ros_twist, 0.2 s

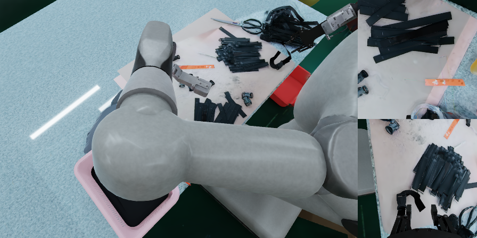R 229 -333 117, 42 53 -74, 91 -16 39, 36. L 425 225 125, -3 2 -100, -40 92 3, 39. Camera 126 444 795, 28 -28 -92, -71 -70 0

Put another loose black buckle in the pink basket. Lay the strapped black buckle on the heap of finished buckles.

right_twist: {linear: {x: -0.141, y: -0.027, z: -0.060}, angular: {x: -0.39, y: 0.10, z: 0.51}}
right_gripper: {position: 0.035}
left_twist: {linear: {x: 0.035, y: -0.220, z: -0.027}, angular: {x: -0.06, y: -0.01, z: -1.29}}
left_gripper: {position: 0.040}
